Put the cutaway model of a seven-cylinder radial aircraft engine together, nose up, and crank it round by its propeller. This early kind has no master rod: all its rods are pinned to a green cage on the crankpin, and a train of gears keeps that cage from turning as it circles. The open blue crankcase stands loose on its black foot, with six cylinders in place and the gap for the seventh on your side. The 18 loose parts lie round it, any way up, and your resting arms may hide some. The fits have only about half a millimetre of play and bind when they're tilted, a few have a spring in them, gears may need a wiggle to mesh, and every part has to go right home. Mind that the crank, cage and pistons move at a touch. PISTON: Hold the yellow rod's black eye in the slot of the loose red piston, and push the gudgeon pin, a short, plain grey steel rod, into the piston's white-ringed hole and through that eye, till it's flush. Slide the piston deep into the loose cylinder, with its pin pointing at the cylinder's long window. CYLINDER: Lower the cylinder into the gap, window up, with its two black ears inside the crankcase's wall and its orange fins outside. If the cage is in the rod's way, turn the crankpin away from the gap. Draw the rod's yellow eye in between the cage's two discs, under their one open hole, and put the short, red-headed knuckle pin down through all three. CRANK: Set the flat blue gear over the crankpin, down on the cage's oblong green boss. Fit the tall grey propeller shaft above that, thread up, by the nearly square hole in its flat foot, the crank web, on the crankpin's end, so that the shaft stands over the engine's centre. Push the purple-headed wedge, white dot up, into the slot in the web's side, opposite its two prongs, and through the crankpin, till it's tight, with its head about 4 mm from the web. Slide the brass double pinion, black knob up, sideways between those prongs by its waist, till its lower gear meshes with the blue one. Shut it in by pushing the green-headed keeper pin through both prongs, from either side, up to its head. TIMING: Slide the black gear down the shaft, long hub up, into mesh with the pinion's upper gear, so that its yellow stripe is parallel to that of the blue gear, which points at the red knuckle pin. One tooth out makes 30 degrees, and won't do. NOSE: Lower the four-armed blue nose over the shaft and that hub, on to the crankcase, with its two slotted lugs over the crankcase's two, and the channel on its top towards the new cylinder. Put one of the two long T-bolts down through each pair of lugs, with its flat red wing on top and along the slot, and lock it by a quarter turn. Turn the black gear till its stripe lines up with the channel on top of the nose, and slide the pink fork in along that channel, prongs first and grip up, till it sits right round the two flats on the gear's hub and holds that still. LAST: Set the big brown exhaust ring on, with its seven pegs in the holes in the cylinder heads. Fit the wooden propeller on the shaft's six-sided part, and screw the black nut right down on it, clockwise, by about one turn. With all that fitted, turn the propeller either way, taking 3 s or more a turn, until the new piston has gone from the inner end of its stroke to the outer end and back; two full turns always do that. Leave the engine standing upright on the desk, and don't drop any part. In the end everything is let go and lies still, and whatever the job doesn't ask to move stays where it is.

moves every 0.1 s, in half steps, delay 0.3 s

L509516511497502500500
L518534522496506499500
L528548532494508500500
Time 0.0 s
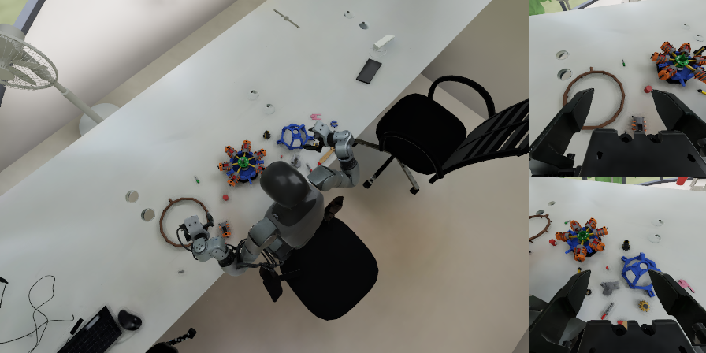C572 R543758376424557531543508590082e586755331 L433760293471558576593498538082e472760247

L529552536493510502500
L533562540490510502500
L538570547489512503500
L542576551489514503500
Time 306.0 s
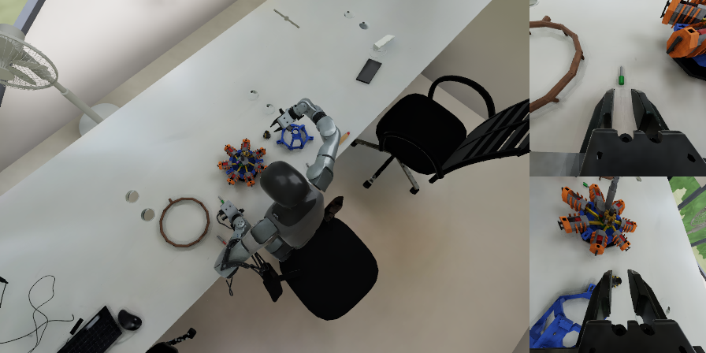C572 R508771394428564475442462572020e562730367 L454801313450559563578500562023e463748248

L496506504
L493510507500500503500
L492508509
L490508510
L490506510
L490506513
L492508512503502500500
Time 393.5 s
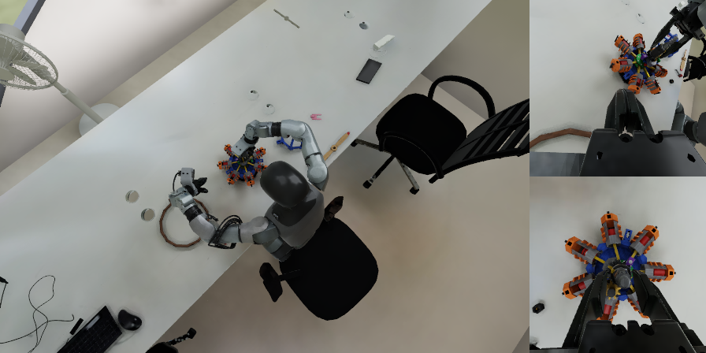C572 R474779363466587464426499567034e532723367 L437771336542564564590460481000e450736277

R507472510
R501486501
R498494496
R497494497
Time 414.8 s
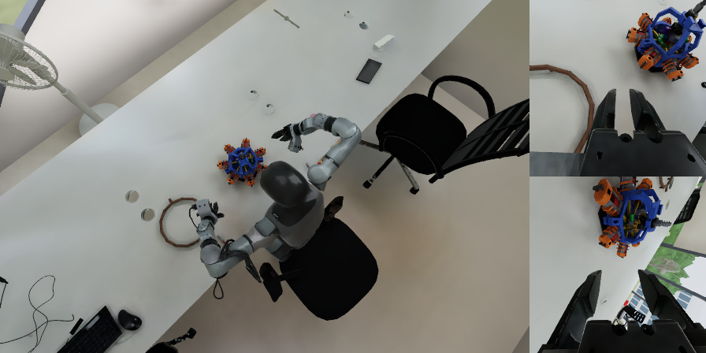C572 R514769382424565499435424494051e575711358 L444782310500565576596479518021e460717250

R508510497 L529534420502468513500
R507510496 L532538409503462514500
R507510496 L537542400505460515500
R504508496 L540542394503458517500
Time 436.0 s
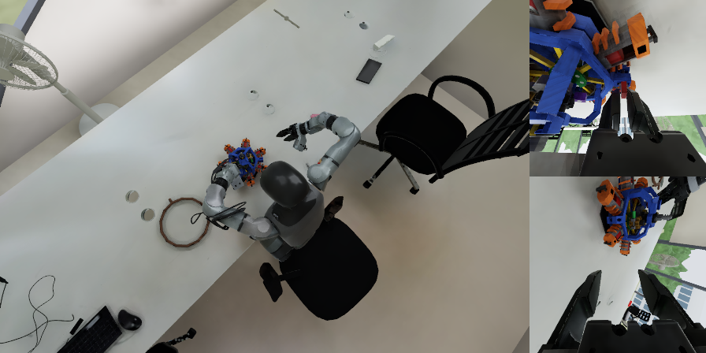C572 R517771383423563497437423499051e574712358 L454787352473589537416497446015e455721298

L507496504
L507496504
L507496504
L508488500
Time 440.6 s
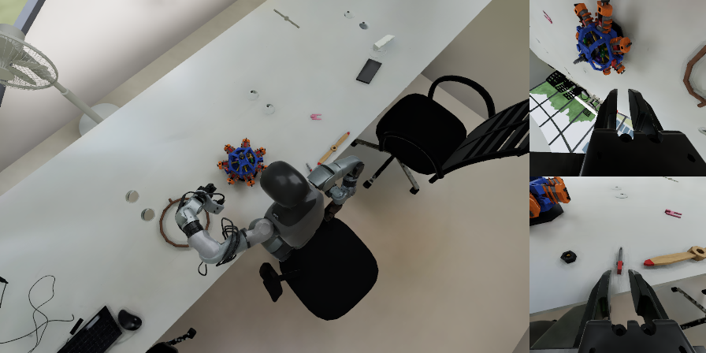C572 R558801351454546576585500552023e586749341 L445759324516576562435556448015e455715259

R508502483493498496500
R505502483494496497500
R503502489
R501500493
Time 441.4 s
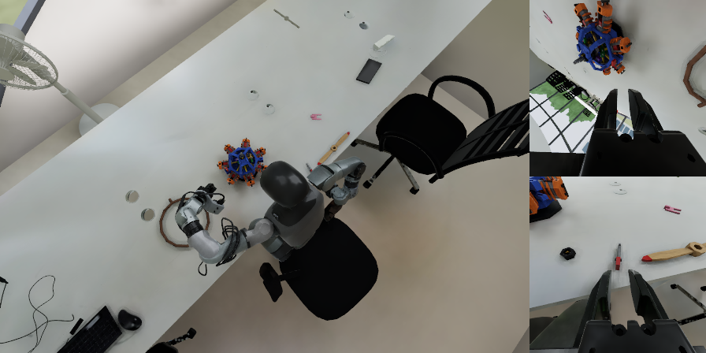C572 R559801350454548575585500553023e587748340 L445759324516576562435556448015e455715259

R499502501499502501500
R497504503497504500500
R496506507499506499500
R495506509500508500500
R496506510500508500500e511494486
R495506509500508500500e514492483
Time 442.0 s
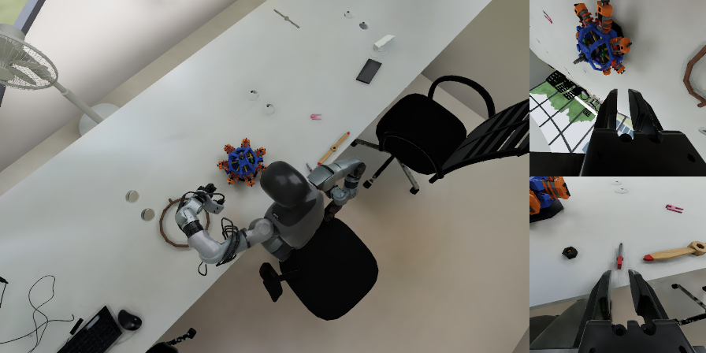C572 R559801350454549574585501552023e588748339 L445759324516576562435556448015e455715259

R498504514501508499500
R491504519503506500500
R493504513501506501500
R495504511501508501500e504500490
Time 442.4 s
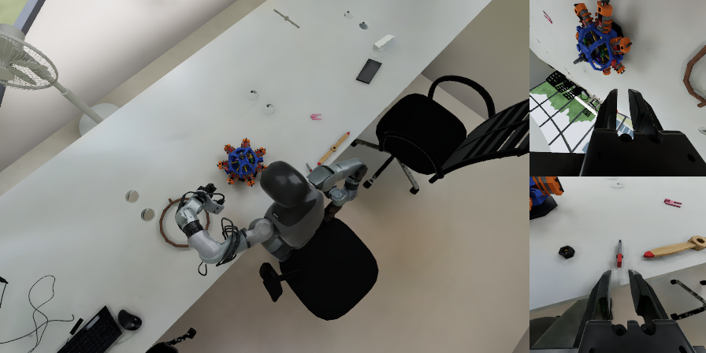C572 R558803350458550576587500549023e589748337 L445759324516576562435556448015e455715259

R496506510500508500500e507498487
R496506513501508499500
R493504513
R496502510
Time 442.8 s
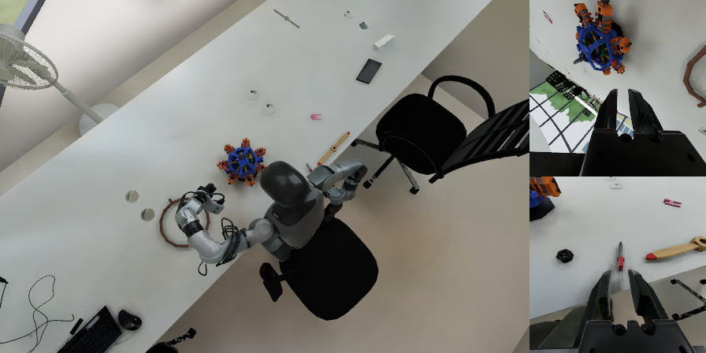C572 R558804351460551576589501546023e589748337 L445759324516576562435556448015e455715259

R495502511
R495502514
R495504514501504501500
R497504511
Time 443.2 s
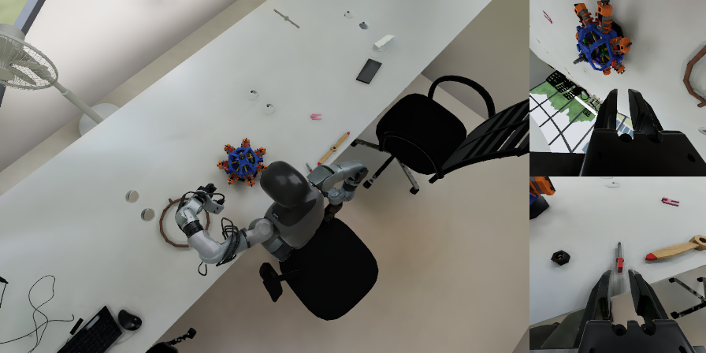C572 R557804352461550577589500545023e589748336 L445759324516576562435556448015e455715259

R497504511
R497504511
R497504511
R497506511
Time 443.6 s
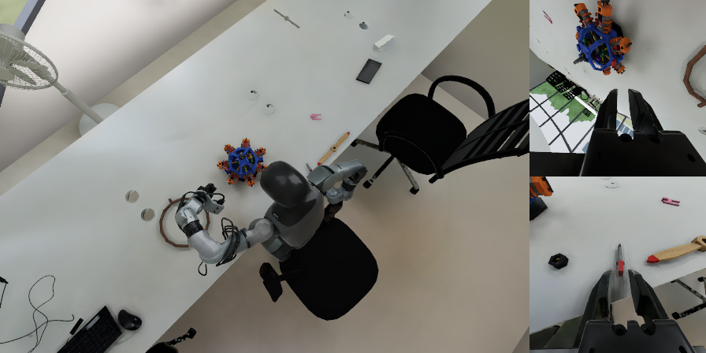C572 R556805353462550578590501544023e589748337 L445759324516576562435556448015e455715259

R497506511
R497504511e501500496
R497506509e501502493
R500506508
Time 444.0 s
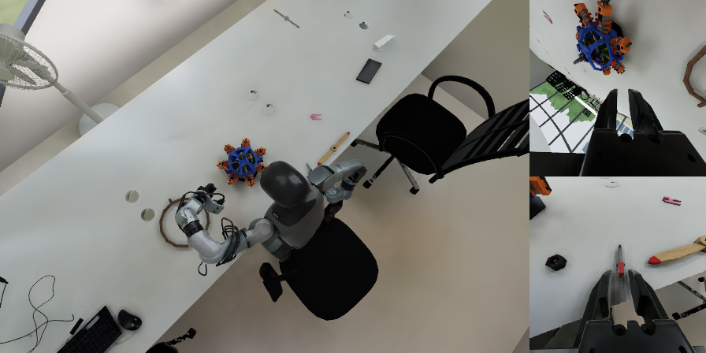C572 R556806354462550578590501544023e588749337 L445759324516576562435556448015e455715259

R499508507
R500500500500500500500
hold
R500498500
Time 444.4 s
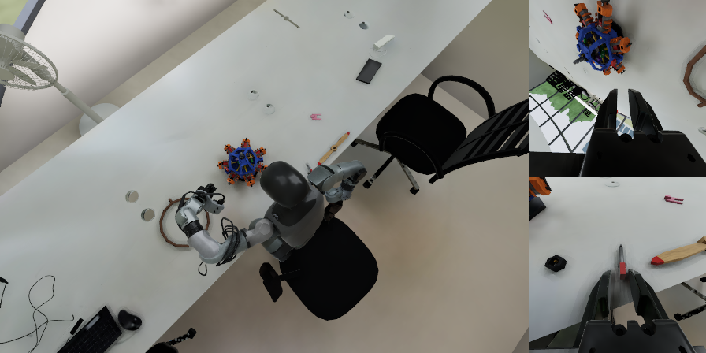C572 R555806355461550577590502544023e588749336 L445759324516576562435556448015e455715259

hold
R501498501500502500485
R503494503501502501485
R502494504501500501485
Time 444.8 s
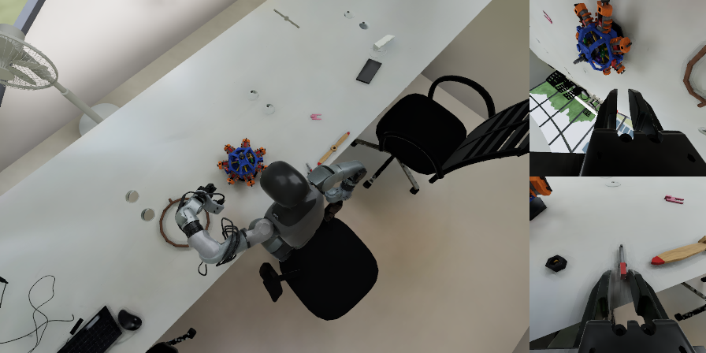C572 R555806354461550577590502544023e588749336 L445759324516576562435556448015e455715259

R499494504501500501493
R499496504501500501494
R497498506501502501495
R500498506503500500495
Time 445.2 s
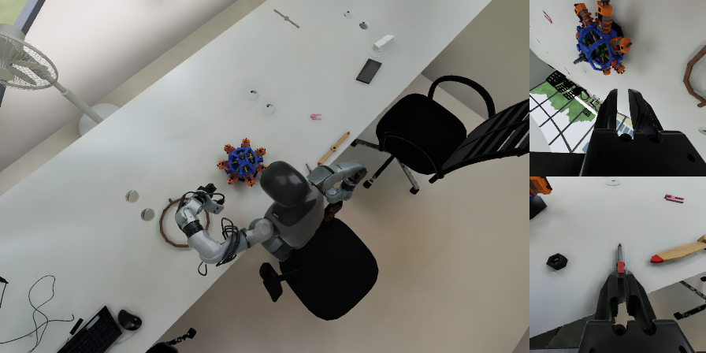C572 R556806354461551577590502544006e589749336 L445759324516576562435556448015e455715259

R500498506
R500498506
R502498504
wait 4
R497474500
R494450500501498501495
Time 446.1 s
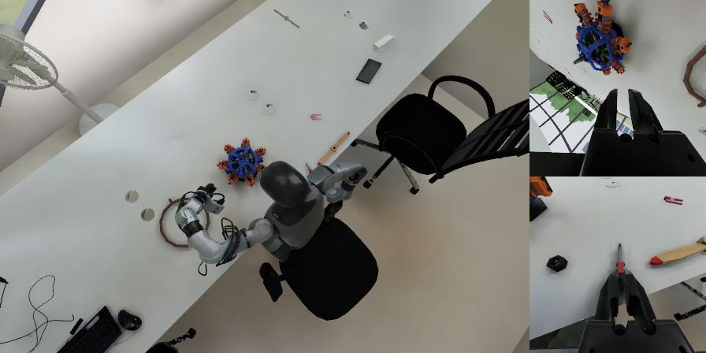C572 R555806354461550577590502544006e589747337 L445759324516576562435556448015e455715259

R477434498503484508495
R460436495506472517495
R453440494509462520495
R450442494509460522495
R450444494510460521495
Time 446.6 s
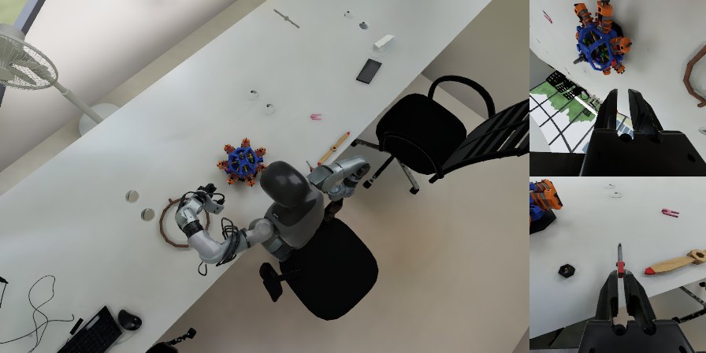C572 R554796355454547575586501551006e590742340 L445759324516576562435556448015e455715259

R449444496510460524495
R450446494512458522495
R452448495512458522494e496476513
R453452491515456522494e496482510
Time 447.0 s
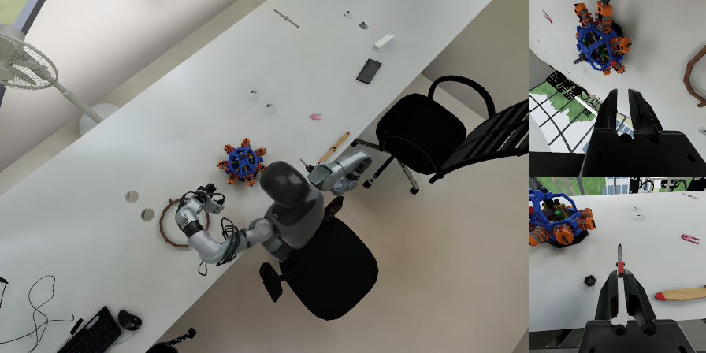C572 R546787355432536564570506571006e590736344 L445759324516576562435556448015e455715259

R452452493518454522494
R447452486523446525494
R446454481525442526494
R449460476529438528494
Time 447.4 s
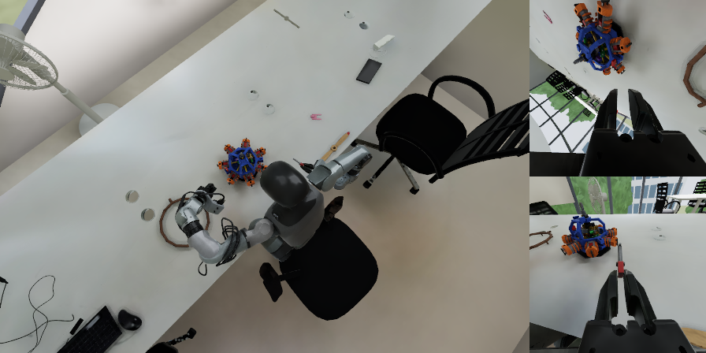C572 R538779354414521546548507587007e588733347 L445759324516576562435556448015e455715259

R454464476530438526494
R461470474532440525494
R464474474533440523494
R470480474537442522494
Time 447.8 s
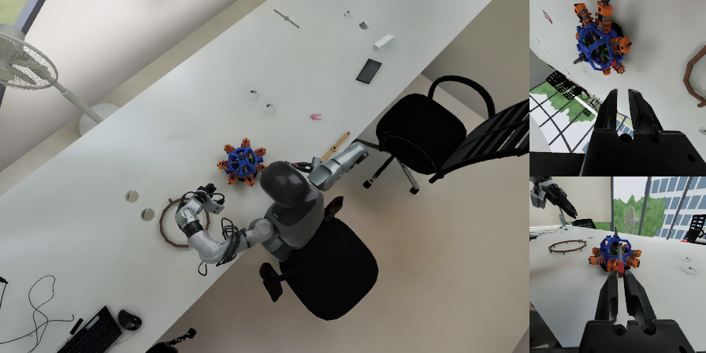C572 R529772350401502514513495599007e585734350 L445759324516576562435556448015e455715259

R473482477540442522494
R477486478543444522494
R478486482544446520494
R483488483547448520494
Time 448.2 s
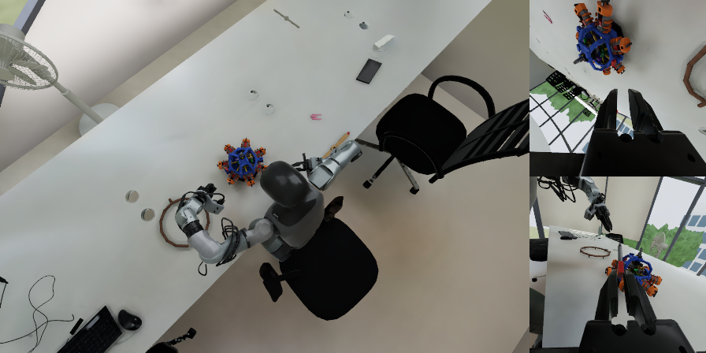C572 R523768344403491476479474594007e580737355 L445759324516576562435556448015e455715259

R486490486547448520494
R488496486549448519494
R493502487550450514494
R491502495551456516494
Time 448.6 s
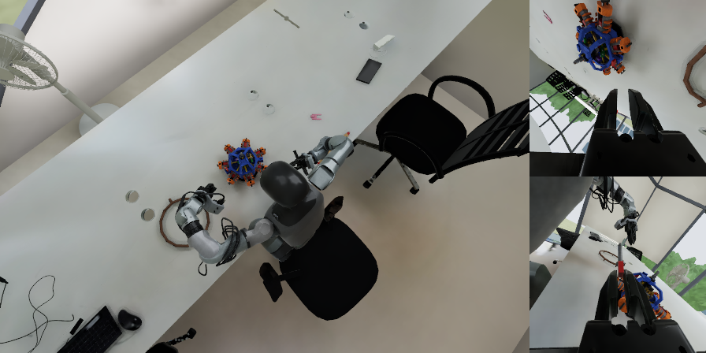C572 R519766341418492443456445571007e574738360 L445759324516576562435556448015e455715259

R484496502554456521494
R483496506556456523494
R482496508559456523494
R479496513559460523494
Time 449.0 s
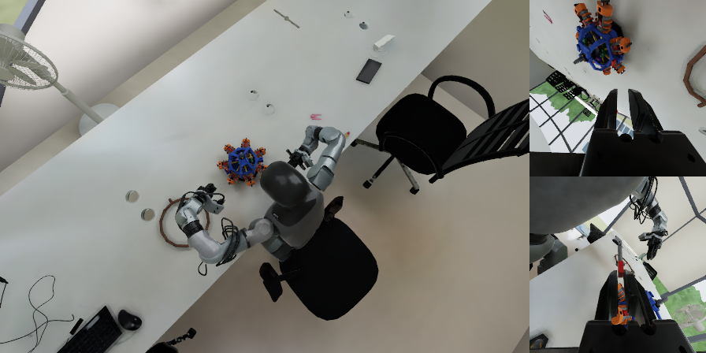C572 R519768339439508421444425536007e567735364 L445759324516576562435556448015e455715259

R475496518560462524494
R468498525563464527494e472458512
R465500528563464527494e473456511
R467504529564468525494
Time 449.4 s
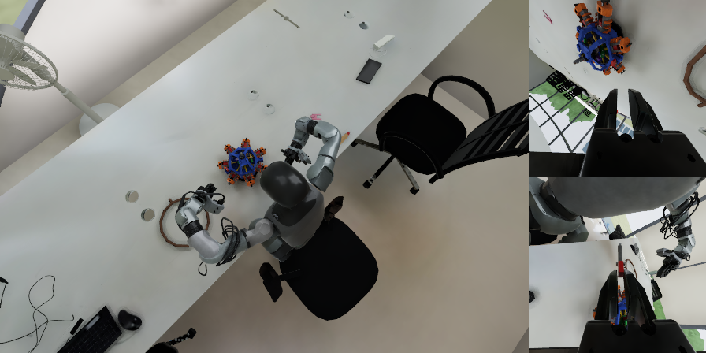C572 R518770341459532415447415494007e562731367 L445759324516576562435556448015e455715259

R468508530563470524494
R458502538564472528494
R450498541566472532494
R444496544567472534494
